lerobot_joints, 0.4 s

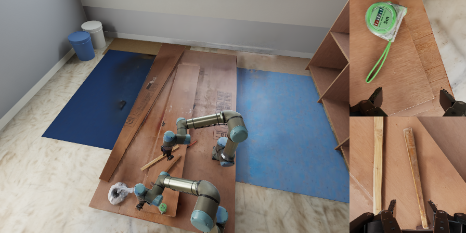R joints 104 -88 104 -112 -89 -37, 466 -41 224, 9 5 -99, -79 61 -4, 52. L joints 77 -75 108 -124 -91 8, 556 307 88, 0 0 -100, 34 94 0, 88. Camera 239 687 1669, 13 -62 -77, -98 -21 0
{"right_j1.pos": 104.2, "right_j2.pos": -88.3, "right_j3.pos": 104.0, "right_j4.pos": -111.8, "right_j5.pos": -89.2, "right_j6.pos": -37.3, "right_grip.pos": 59, "left_j1.pos": 77.0, "left_j2.pos": -74.9, "left_j3.pos": 107.8, "left_j4.pos": -123.6, "left_j5.pos": -90.5, "left_j6.pos": 7.7, "left_grip.pos": 100}

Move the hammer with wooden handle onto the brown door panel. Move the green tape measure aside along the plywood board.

{"right_j1.pos": 106.8, "right_j2.pos": -84.4, "right_j3.pos": 101.5, "right_j4.pos": -111.5, "right_j5.pos": -89.8, "right_j6.pos": -38.1, "right_grip.pos": 59, "left_j1.pos": 76.5, "left_j2.pos": -77.1, "left_j3.pos": 110.0, "left_j4.pos": -123.6, "left_j5.pos": -90.5, "left_j6.pos": 11.7, "left_grip.pos": 100}
